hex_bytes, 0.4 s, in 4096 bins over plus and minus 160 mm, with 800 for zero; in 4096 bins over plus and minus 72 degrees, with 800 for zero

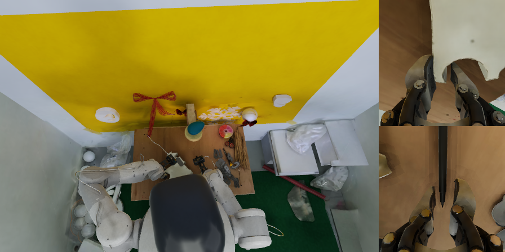R 70 1376 285, -14 93 34, 92 -1 40, 9. L -187 1368 278, 13 99 11, 64 1 -77, 19. Camera 1402, -2 91 41, 100 2 0

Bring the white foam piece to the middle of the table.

7D87EB87D800800800FC57F18368658018077E9E7E
